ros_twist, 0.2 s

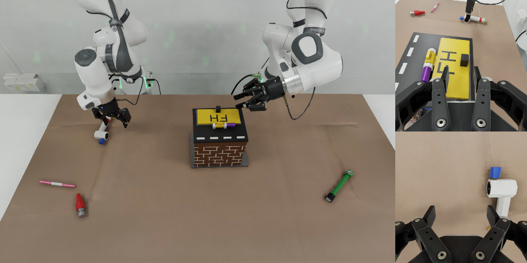R 427 -384 84, 3 2 -100, -16 -99 -2, 84. L 449 114 253, 3 -88 -47, -99 -7 8, 40. Camera 1058 -40 876, -60 1 -80, 0 100 1

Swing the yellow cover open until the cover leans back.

right_twist: {linear: {x: 0.000, y: 0.000, z: 0.000}, angular: {x: 0.00, y: 0.00, z: 0.00}}
right_gripper: {position: 0.084}
left_twist: {linear: {x: -0.001, y: -0.097, z: -0.045}, angular: {x: -0.05, y: -0.08, z: -0.05}}
left_gripper: {position: 0.040}
